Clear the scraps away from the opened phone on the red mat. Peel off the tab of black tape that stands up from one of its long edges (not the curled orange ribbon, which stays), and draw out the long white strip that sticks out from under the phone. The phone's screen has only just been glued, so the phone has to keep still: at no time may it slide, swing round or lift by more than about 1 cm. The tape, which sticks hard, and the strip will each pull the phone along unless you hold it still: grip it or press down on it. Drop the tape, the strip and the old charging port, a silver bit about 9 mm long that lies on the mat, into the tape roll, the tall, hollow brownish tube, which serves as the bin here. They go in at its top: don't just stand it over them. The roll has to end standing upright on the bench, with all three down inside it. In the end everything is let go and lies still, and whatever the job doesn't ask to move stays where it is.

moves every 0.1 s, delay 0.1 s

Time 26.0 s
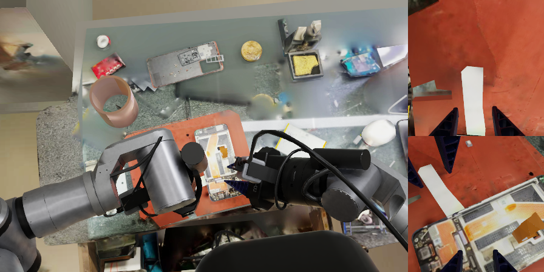C577 R511768292423562516520499598028e611701239 L490768285503600501462500592033e427689255

R503504498
R503504498
R503504498
R503504498 L501502500
R503504498 L501505500
R503504498 L500505499
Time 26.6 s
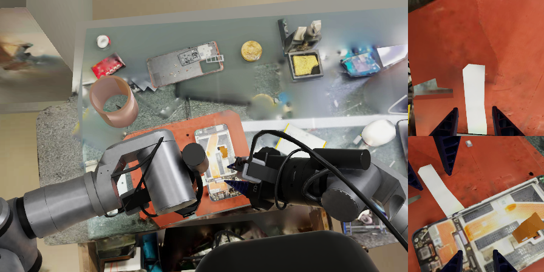C577 R511768292423562516520499598028e611701239 L491768285504600501462500593033e427689255

R503504498 L499505499
R503504498 L500506500
R503504498 L499505500
R503504498 L499503500
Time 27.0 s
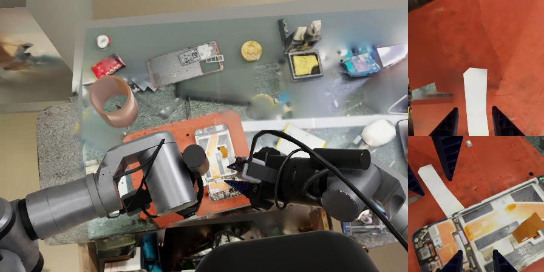C577 R511768292423562516520499598028e611701239 L491770284503600501462500593033e428690254

R503504498 L499503500
R503504498 L499503500
R503504498 L499503500
R503504498 L499503500
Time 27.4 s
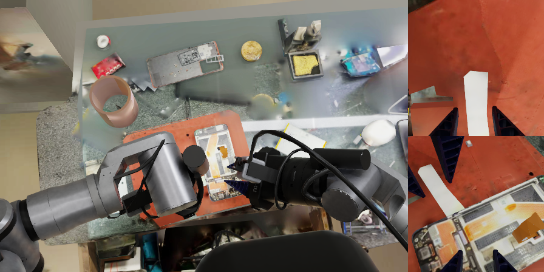C577 R511768292423562516520499598028e611701239 L491771284503600501462500593033e428690254

R503504498 L500500500
R503504498
R503504498 L500499500
R503504498
R503504498 L499500500500500500467
R503504498 L499500500500500500467
R503504498 L499500500500500500480
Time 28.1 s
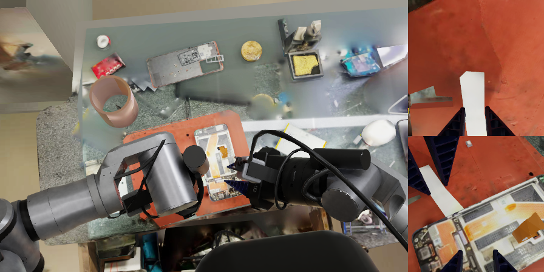C577 R511768292423562516520499598028e611701239 L491771284503600501462500593019e428690254

R503504498 L499500500500500500482
R503504498 L499500500500500500482
R503504498 L500500500500500500482
R503504498 L496499498
R503504498 L492499497
R503504498 L485499494
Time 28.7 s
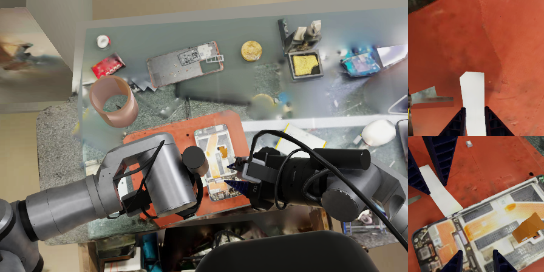C577 R511768292423562516520499598028e611701239 L490771284504600501463500593019e426690253

R504505498 L479499492
R504504498 L476499491
R503504498 L476498491
R503504498 L482492494
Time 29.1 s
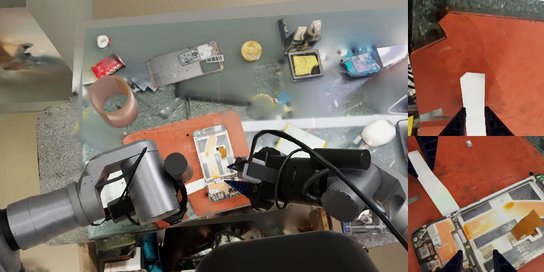C577 R512768292423562516520499598028e611701239 L482770280504600501463501593019e421688250

R502503498 L490486498
R502503498 L495478501
R502503498 L496472502e495494501
R502503498 L497482503e498498499
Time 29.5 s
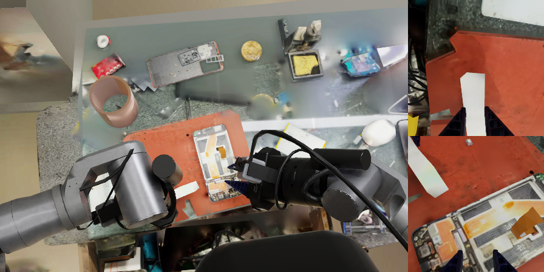C577 R512768292423562516520499598028e611700239 L480762279504600501463501593019e417685249

R502503498 L498494502
R502503498 L497500501
R502503498 L497500501
R502503498 L497500501
R502503498 L497500501
R502503498 L497500501
R502503498 L498500501
